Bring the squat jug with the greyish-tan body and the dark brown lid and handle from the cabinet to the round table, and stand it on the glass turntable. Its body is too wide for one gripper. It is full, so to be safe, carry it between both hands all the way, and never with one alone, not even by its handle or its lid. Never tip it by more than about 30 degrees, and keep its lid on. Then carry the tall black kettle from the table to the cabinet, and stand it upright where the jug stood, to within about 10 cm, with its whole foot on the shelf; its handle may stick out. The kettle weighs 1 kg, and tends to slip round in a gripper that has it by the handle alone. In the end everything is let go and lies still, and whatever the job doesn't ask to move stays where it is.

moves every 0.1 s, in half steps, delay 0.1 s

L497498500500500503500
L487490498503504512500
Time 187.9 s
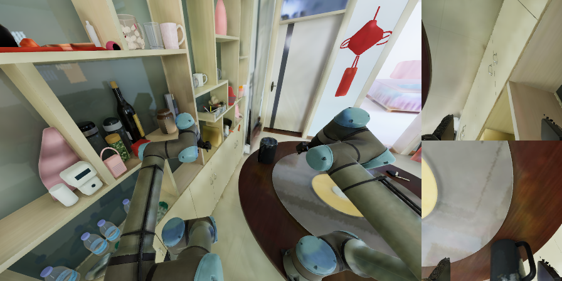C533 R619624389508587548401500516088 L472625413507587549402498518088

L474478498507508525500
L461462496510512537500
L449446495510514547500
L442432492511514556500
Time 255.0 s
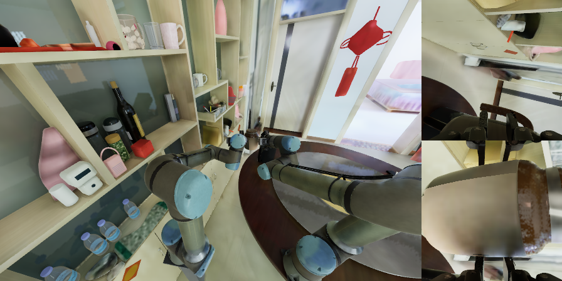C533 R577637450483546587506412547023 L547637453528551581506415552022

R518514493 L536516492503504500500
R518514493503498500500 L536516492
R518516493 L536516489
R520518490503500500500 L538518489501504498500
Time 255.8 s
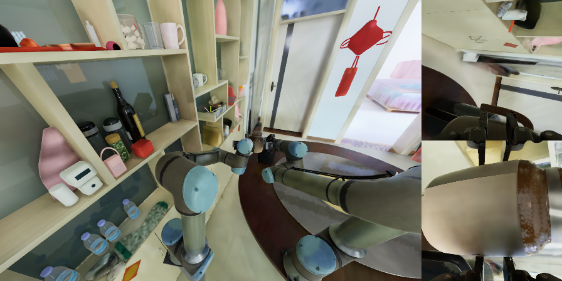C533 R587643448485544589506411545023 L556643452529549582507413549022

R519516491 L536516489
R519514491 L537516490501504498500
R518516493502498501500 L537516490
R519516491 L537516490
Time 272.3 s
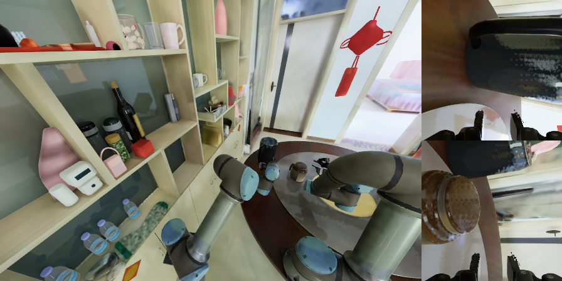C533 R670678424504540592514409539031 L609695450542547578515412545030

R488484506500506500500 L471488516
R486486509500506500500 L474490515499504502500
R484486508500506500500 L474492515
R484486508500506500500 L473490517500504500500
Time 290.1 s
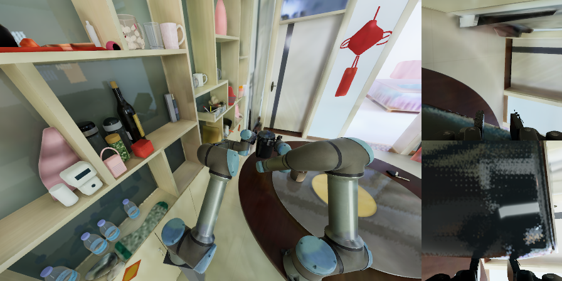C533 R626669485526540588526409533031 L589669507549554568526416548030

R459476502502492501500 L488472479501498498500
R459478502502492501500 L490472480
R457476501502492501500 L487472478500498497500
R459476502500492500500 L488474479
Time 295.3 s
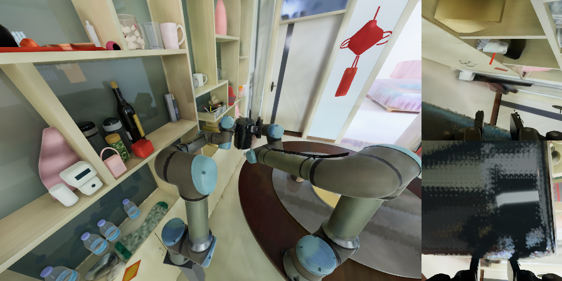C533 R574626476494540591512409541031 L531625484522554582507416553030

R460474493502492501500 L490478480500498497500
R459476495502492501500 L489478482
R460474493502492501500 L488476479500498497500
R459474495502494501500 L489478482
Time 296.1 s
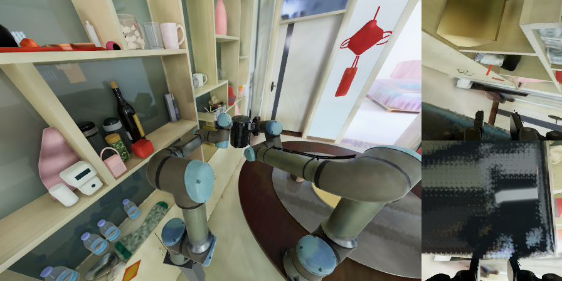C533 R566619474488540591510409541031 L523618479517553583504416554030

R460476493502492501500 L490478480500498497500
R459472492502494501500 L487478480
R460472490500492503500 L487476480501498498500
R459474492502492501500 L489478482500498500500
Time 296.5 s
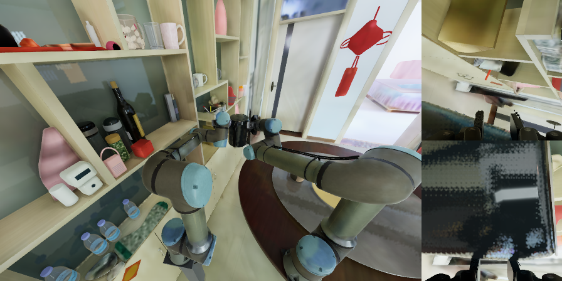C533 R562615473486540591508409541031 L519615477515553583502416554030

R464476491500492500500 L493478480501498498500
R462476491500492500500 L490478480501498498500
R460474490500492503500 L488474479501498498500
R460474490500492503500 L489478482498498499500
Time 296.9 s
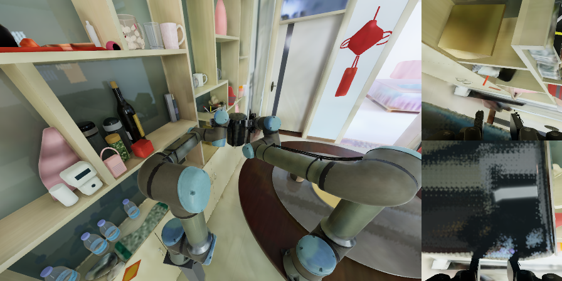C533 R558612472483540590507409542031 L515611475512553584501416554030

R463474490500492503500 L491476481500498497500
R460472490500492500500 L489472482502498497500
R461474489502492501500 L490472480502498497500
R460474490502492501500 L489478482501498498500
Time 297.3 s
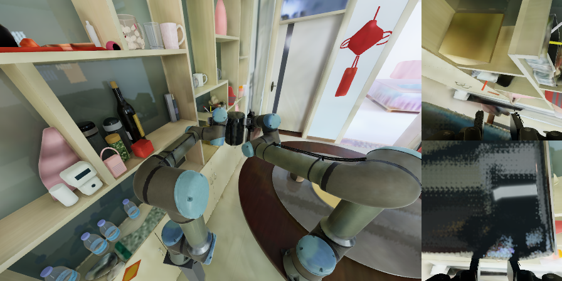C533 R555608470481540589506409542031 L511608472510553584499416554030

R463476490500492503500 L490478483498498499500
R460474490500492503500 L489476482501498498500
R458472489502492501500 L487474480501496498500
R461474489502492501500 L489476482
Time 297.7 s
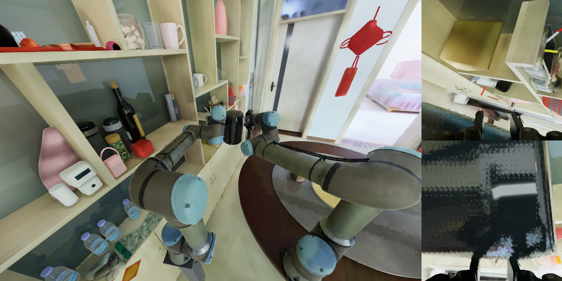C533 R551605469478540589505409542031 L508604470507554584497416554030

R461474489500492500500 L489476482500498497500
R462474487499490502500 L491474481500498497500
R460472487500490503500 L487472480
R462476487500490503500 L491474481501498498500
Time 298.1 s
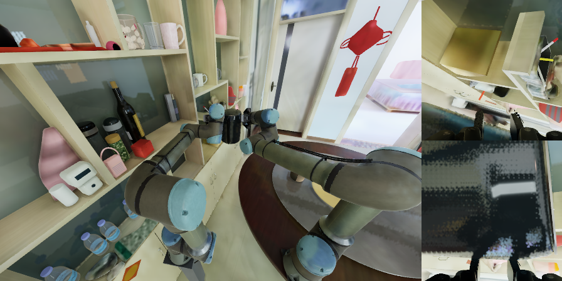C533 R547601468475540588503409542031 L504601467505554584495416554030

R460474490502494501500 L489474482501498498500
R464476488500492500500 L493476480501498498500
R460472487502492501500 L490472480501496498500
R463474485500492503500 L491474481
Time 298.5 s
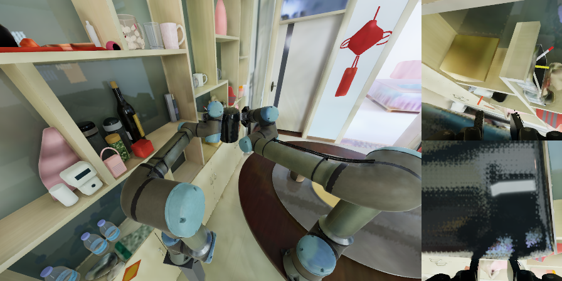C533 R543597467472540587502409542031 L500597464502554584494416554030

R461474486500492503500 L490474483501496498500
R463474485499492502500 L491476481
R461474486500492500500 L490474480501498498500
R462474487502492501500 L491474481501498498500
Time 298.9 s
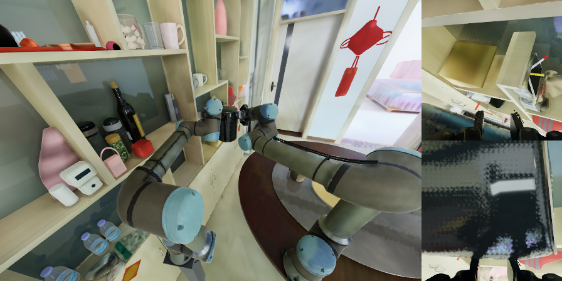C533 R540594465470540586501409542031 L496594462499554584492416554030

R462474487502492501500 L490474483
R465476487500490503500 L491476481500498497500
R461472486500492500500 L490474480501498498500
R463476485499492502500 L491476481502496497500
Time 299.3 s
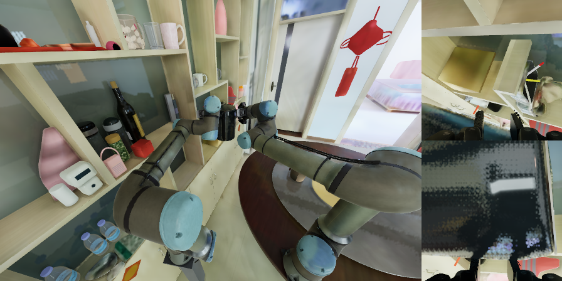C533 R536590464467540586499409542031 L493590459497554584491416554030

R463474485500492500500 L490474483
R465476484500490503500 L491474481500498497500
R462472484502492501500 L491474481500498497500
R463474485500492503500 L491476481501496498500
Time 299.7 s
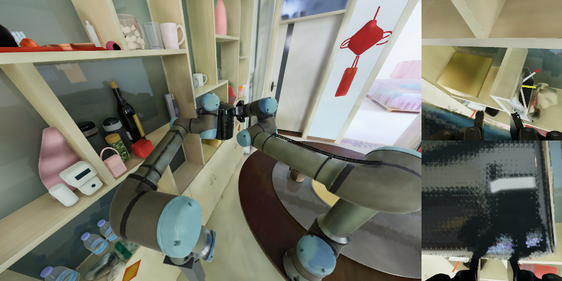C533 R532586462464540584498409542031 L489586456494554584489416553030

R463474485500492500500 L491476481
R463476485499492502500 L491476481501498498500
R465478487500492500500 L492478484
R467480488500494503500 L495480486501498498500
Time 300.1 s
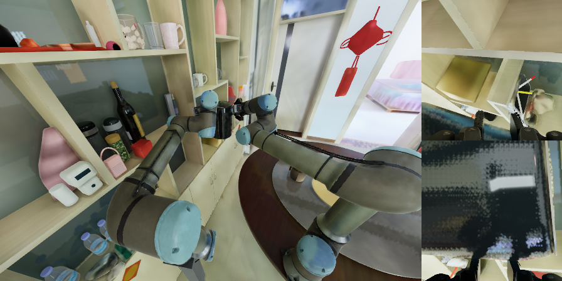C533 R529583461462540583497409542031 L486582453492554584488416553030

R471484489502494501500 L498484489
R476488489 L502486491
R477492491 L505492494
R482494491 L508496496
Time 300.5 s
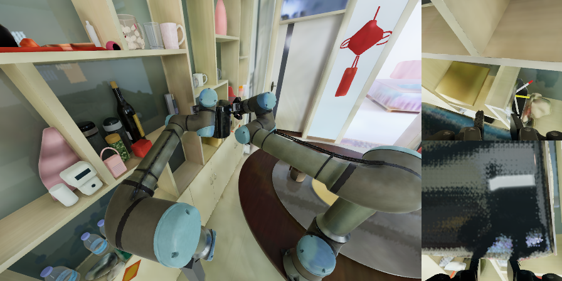C533 R527580460461540583496409542031 L484580452490553584487416552030

R483494493 L511498498
R485496494 L511498498
R485496494 L511498498
R485496494 L511498498
R485496494 L511498498
R485496494 L511498498
R485498494 L511498498
R485498494 L511498498
R485496494 L511498498
R485496494 L511498498
R485498494 L511498498
R485498494 L511498498
R485498494 L511498498
R483494493499494502500 L510496497500502497500
R480492490499494502500 L506494495
R476488489499492502500 L502488491500500497500
R471486489500494503500 L498486489
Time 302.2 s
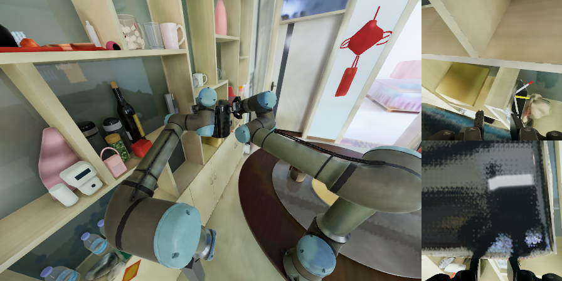C533 R526580459460540582496409542031 L484580451490554584486416552030

R467480488502492501500 L493480485501498498500
R463480485500492500500 L490478483501496498500
R463476485500492500500 L491476481
R462476484499492502500 L489474482501496498500
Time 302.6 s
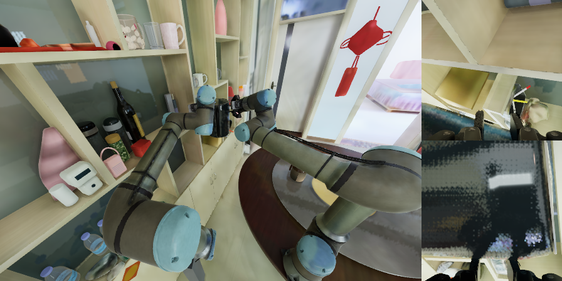C533 R523577458458540581494409542031 L481577449488554583485416552030

R463478485500492503500 L493476482
R462476484499492502500 L490476483501496498500
R462476484499492502500 L490476483
R462476484500492500500 L489476484501496498500
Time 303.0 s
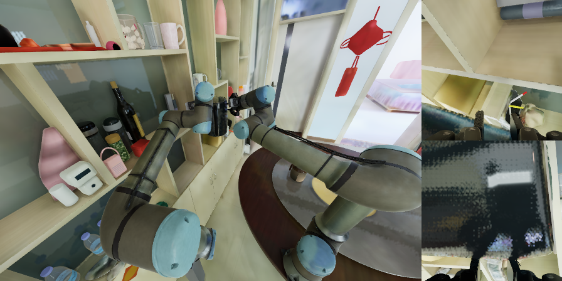C533 R519573457455540580494409542031 L477573446485554583483416552030

R463480485502492501500 L492476484
R462478484502492501500 L490478483501496498500
R465478484499490502500 L493478482
R462476484499492502500 L490476483501496498500
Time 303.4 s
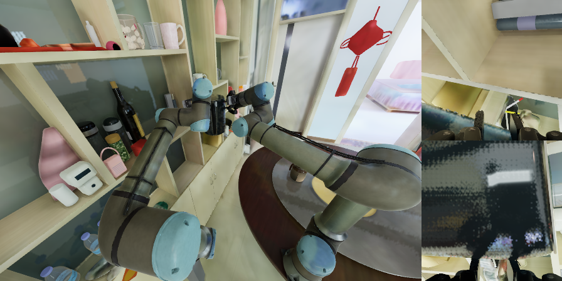C533 R516569455453540579492409541031 L474569443482554582482416551030

R465478484499492502500 L492476484
R462478484500492500500 L489476484501496498500
R463478483500490500500 L492478484
R462478484500492500500 L490476483501496498500
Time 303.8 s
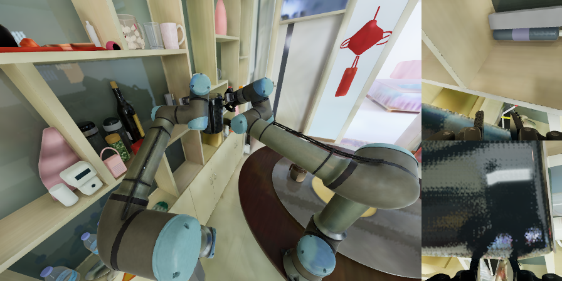C533 R512565454450540577491409541031 L471565440480554582480416550030

R465478484500492503500 L492480484500498497500
R461478486499492502500 L489478484501496498500
R462478484499490502500 L488480486501496498500
R459480485500492500500 L488478486
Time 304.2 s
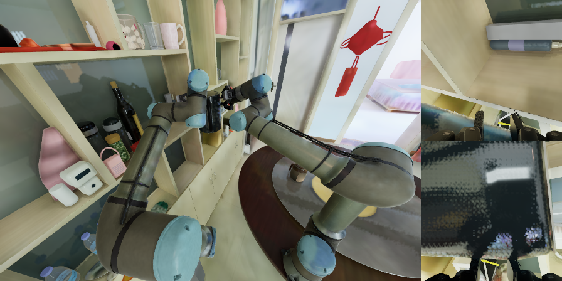C533 R508561452448540575490409541031 L467562438477554581479416550030

R459482485500492503500 L488480486500498497500
R456482485500492500500 L485480487500496497500
R459482485499490502500 L487482488
R455482487500492500500 L484484488501496498500
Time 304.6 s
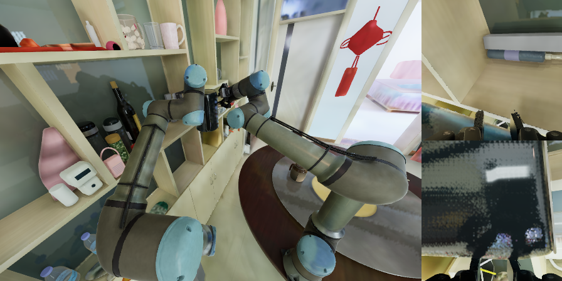C533 R503558451445540574488409540031 L463558435474554580477416549030

R457484488500490503500 L486486489501498498500
R454482488500492500500 L483484490501496498500
R457486488499490502500 L483484493501496498500
R453486490500492500500 L480486493
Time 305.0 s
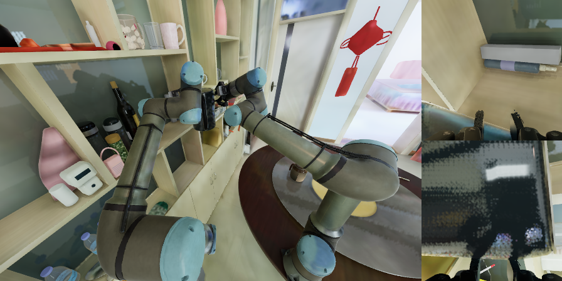C533 R498556450443540572487409540031 L459556433472554579475416548030

R456490490499490502500 L483490493501496498500
R452488492500492500500 L480490493
R454490491499490502500 L482492494501496498500
R453492493500492500500 L481492499
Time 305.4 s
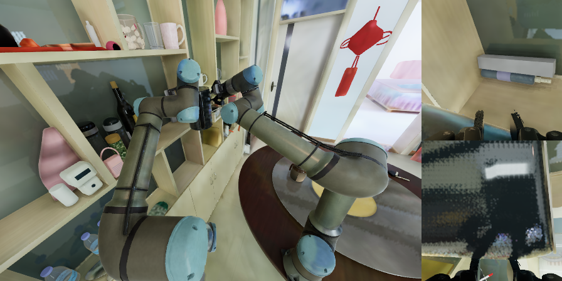C533 R493554450440540569485409540031 L454554432469554578473416547030

R455494494500490503500 L481494499501496498500
R454496496499492502500 L480496500
R454496496500490503500 L481498499501496498500
R454494496500492500500 L482500501
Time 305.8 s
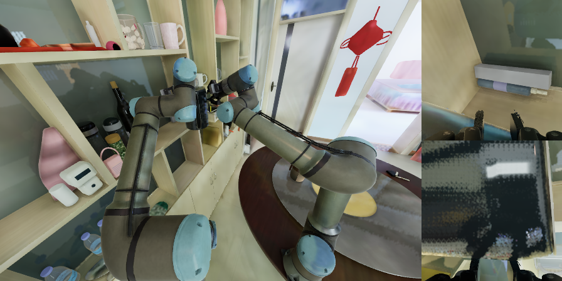C533 R487553451438540567484409539031 L449553431466553577472416546030

R455498497500492500500 L482502501501496498500
R454496496499492502500 L480502503
R455498494499492502500 L482500501501496498500
R454498496500490503500 L480500503501496498500
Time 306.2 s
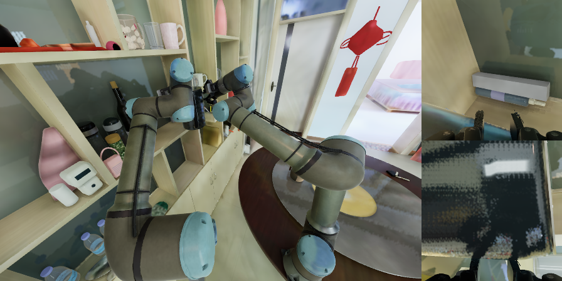C533 R481553453436540565483409539031 L444553431463553576470416545030

R455496494502492501500 L480500503
R452498494502490501500 L479500502501498498500
R452496494500492500500 L479500502501498498500
R455500497499490502500 L483502503501498498500
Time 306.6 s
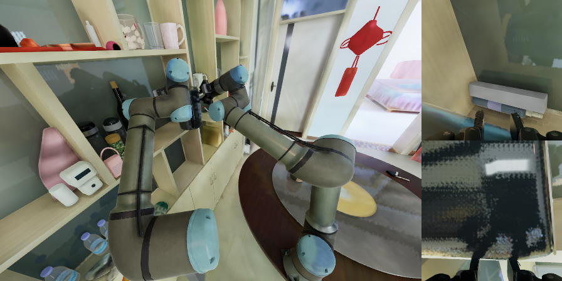C533 R476553454434540563481409537031 L439553431461553575469416544030

R454498496499492502500 L482502504501496498500
R455496494499492502500 L480500503
R455496494500492500500 L480500503501498498500
R455498494500490500500 L480500503501498498500
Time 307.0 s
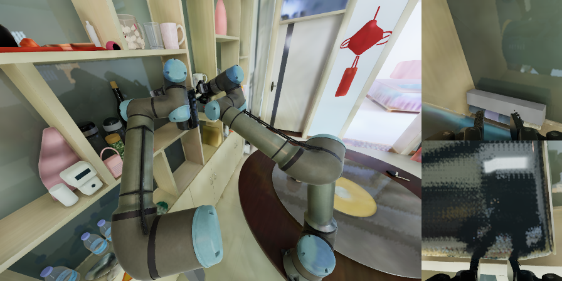C533 R470553455432540561480409537031 L434553431459553574467416543030

R455500494500490500500 L482500504501496498500
R455498494499490502500 L482500504
R456498492499492502500 L482500504501498498500
R453496493500492503500 L480498503501498498500
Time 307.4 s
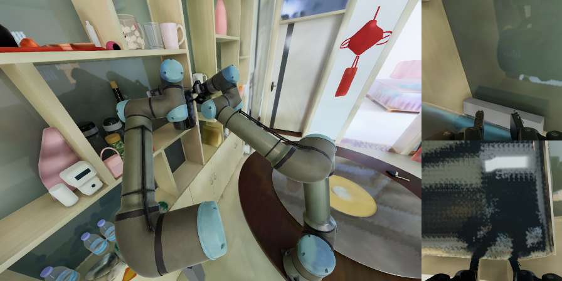C533 R464553456430540559479409536031 L429553431456554572466416542030

R456498492499492502500 L480500503501496498500
R455498494499492502500 L480500503
R456496492500492500500 L482500504500498500500
R455498494502490501500 L482500504500498500500
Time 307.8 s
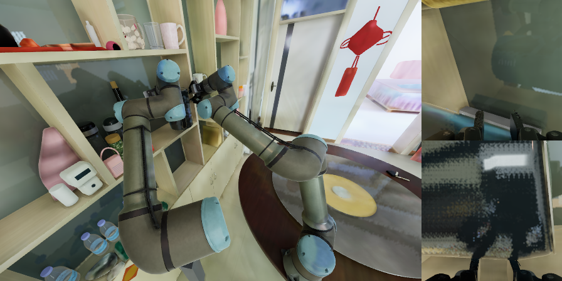C533 R459553457428540557478409536031 L425553431454554571465416541030

R456496492502490501500 L482500504501496498500
R454498491499490502500 L479498505
R456496492499492502500 L481498506501498498500
R454498491499492502500 L480496503503498500500
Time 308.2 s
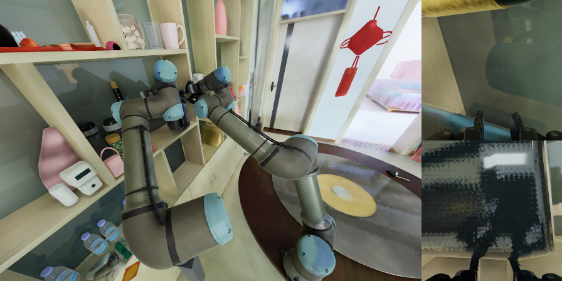C533 R453553458426540554477409535031 L420554432452554569463416540030

R456500492499490502500 L482498504503496500500
R454498491500490500500 L480498503
R457498491500492500500 L484500505501498498500
R459498492500492500500 L485502507501498498500
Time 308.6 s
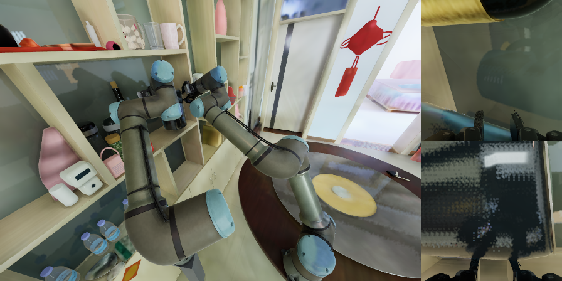C533 R447553460424540551476409534031 L415553431450553568462416538030

R463498490499494502500 L486500505
R464498488499492502500 L489500504501498498500
R468504489499494502500 L491504506
R470504487500494500500 L492508504
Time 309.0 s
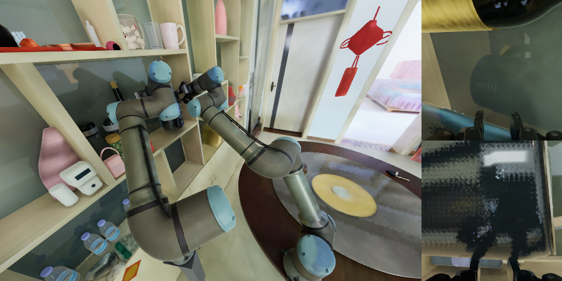C533 R443554460423540550475409534031 L412554432448554566461416537030

R472508487500494500500 L496510505500500500500
R478502486502494501500 L500508503
R482506487 L505508504
R485508487 L506512505
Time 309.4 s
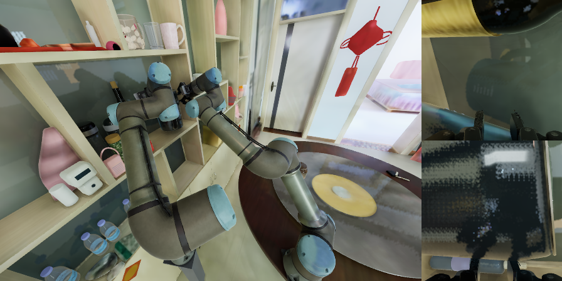C533 R441555461423540549474409533031 L410555432447554565461416537030

R489506484 L509512504
R490498483 L509506504
R490498483 L508506503
R490498483 L508506503
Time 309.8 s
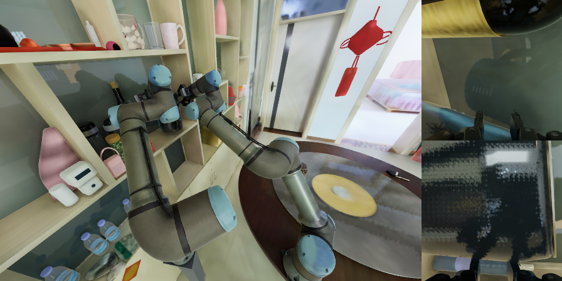C533 R440558461423540549474409533031 L410557432447554565461416537030

R490500483 L509508504
R489498484 L508506506
R489498484 L506506505
R491498486 L508506503
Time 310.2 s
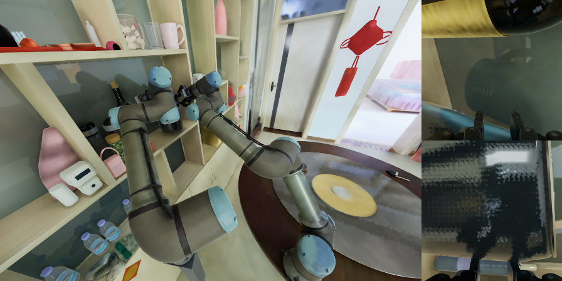C533 R440559461423540549474409533031 L409558432447554565461416537030

R491498486 L508506503
R492496487 L508504503
R492498487 L508504503
R494498488 L508504503
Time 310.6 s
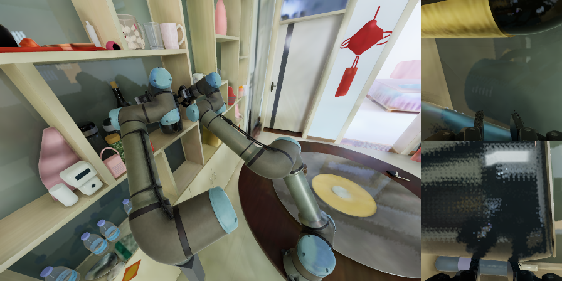C533 R440559461423540549474409533031 L409559432447554565461416537030

R494500491 L506506505
R493502492 L506506505
R493502492 L506504505
R495502494497500500500 L506502502
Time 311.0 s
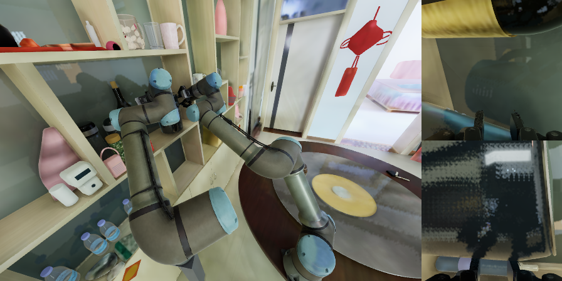C533 R440559461422539549474409533031 L409559432447554565461416537030

R496502495 L506502502
R498502496 L504502501
R498502496 L503504502
R498502496 L503502502
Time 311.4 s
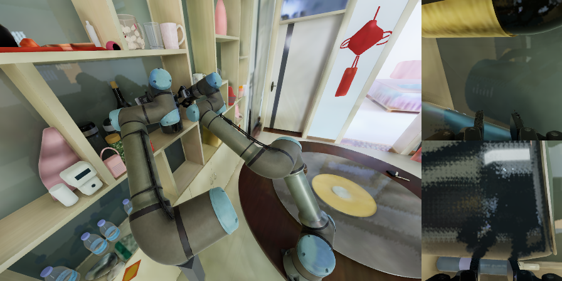C533 R441560461422540549475409534031 L409559432447554566461416537030

R497502498 L503502502
R498500496 L504502501
R498500496 L504502501
R498500496 L504500501
R498498496 L504500501
R498498496 L504500501
R498498496 L504500501
R497498498 L504500501
R497498498 L504500501
R497498498 L504500501
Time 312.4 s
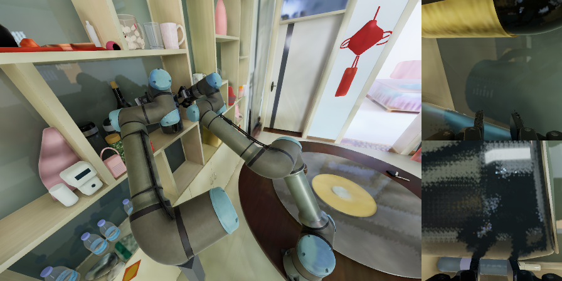C533 R441560461422540549474410534031 L409560432447554566461416537030

R498500496 L504500501
R498500496 L504500501
R502498501 L501498498
R506498505 L496498495500500500500
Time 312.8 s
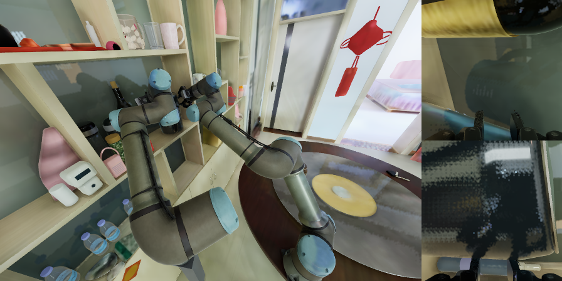C533 R441560461422540549475409534031 L409560432447554566461416537030

R510498507 L494498491
R513502510 L491498488
R515502503 L499494484
R518502496 L505494484
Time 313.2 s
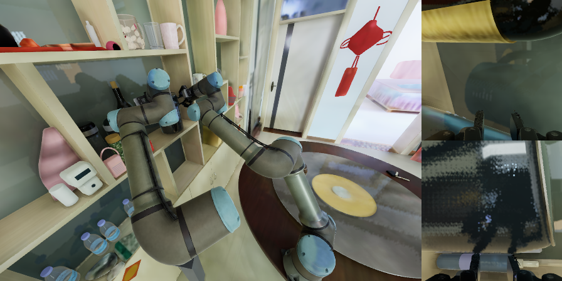C533 R442560462422540548474409534031 L408559430447554566461416537030

R522496487 L511492481
R527492483 L511488481
R529494481 L513488482
R529494481 L512488484
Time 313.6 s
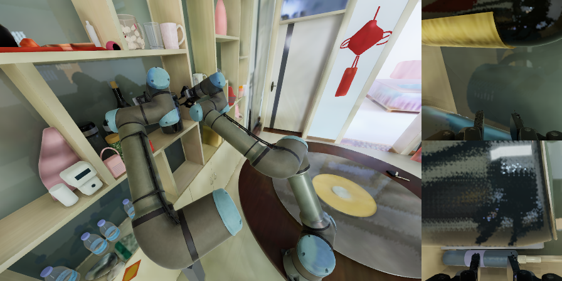C533 R445560460422540548474410534031 L410558427447554566461416538030

R527494483 L512490484
R529494484 L512488484
R529496484 L513488482
R527494483 L513488482
